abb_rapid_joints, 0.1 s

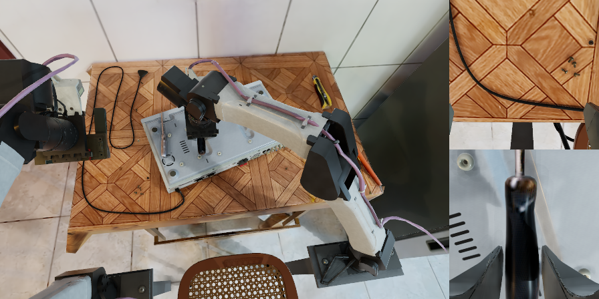R joints 48 137 125 -61 17 45, 362 54 82, 41 2 -91, 0 -100 -2, 25. L joints 0 74 69 -57 0 0, 280 309 187, 46 0 -89, -1 -100 0, 86. Camera 2 66 694, 45 -11 -89, -13 -99 5
T_ROB_R: MoveAbsJ [48.1,136.6,125.2,-61.2,16.7,45.5], vmax, fine, tool0;
T_ROB_R: g_MoveTo 25.0;
T_ROB_L: MoveAbsJ [-0.2,74.4,68.9,-56.9,0.0,0.3], vmax, fine, tool0;
T_ROB_L: g_MoveTo 86.2;

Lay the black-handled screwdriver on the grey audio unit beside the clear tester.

T_ROB_R: MoveAbsJ [48.8,136.7,120.2,-57.0,18.6,46.1], vmax, fine, tool0;
T_ROB_R: g_MoveTo 0.0;
T_ROB_L: g_MoveTo 87.0;
